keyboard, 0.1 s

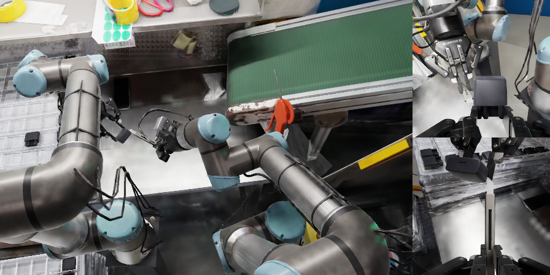R -154 980 572, -57 77 30, 31 -13 94, 13. L -272 932 584, 68 64 -35, -60 21 -77, 36. Camera 1190, 0 85 52, 100 0 0

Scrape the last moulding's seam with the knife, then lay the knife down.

R> a1 s1 x13 L> x36
